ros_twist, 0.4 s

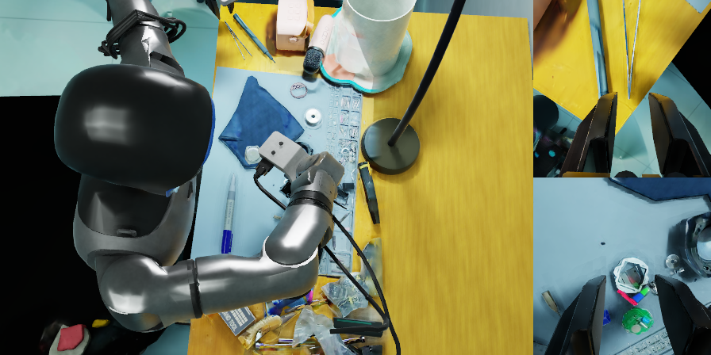R 197 86 25, -24 15 -96, 58 82 -2, 35. L 45 417 50, 20 -29 -94, -82 -57 0, 22. Camera 165 -155 915, -2 27 -96, 100 6 0

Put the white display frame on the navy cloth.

right_twist: {linear: {x: -0.002, y: 0.003, z: -0.022}, angular: {x: 0.00, y: 0.00, z: 0.00}}
right_gripper: {position: 0.034}
left_twist: {linear: {x: 0.000, y: 0.000, z: 0.000}, angular: {x: 0.00, y: 0.00, z: 0.00}}
left_gripper: {position: 0.023}
